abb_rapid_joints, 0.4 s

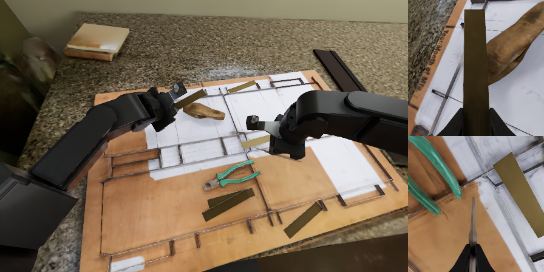R joints -89 33 101 -88 -87 13 75, 471 -128 93, 0 4 -100, 93 -36 -1, 5. L joints 63 -33 -62 68 40 -27 -35, 633 141 87, 60 -47 -64, -79 -49 -38, 23. Camera 284 110 506, 50 -11 -86, -9 -99 8
T_ROB_R: MoveAbsJ [-88.7,32.6,101.4,-87.7,-87.2,13.3,75.4], vmax, fine, tool0;
T_ROB_R: g_MoveTo 5.0;
T_ROB_L: MoveAbsJ [62.7,-32.5,-62.1,68.2,40.0,-27.4,-34.6], vmax, fine, tool0;
T_ROB_L: g_MoveTo 22.5;

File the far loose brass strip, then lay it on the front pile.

T_ROB_R: MoveAbsJ [-92.0,27.1,101.7,-84.5,-93.1,-4.8,75.5], vmax, fine, tool0;
T_ROB_R: g_MoveTo 0.0;
T_ROB_L: MoveAbsJ [57.2,-38.8,-62.4,82.9,26.6,-26.3,-23.4], vmax, fine, tool0;
T_ROB_L: g_MoveTo 8.8;
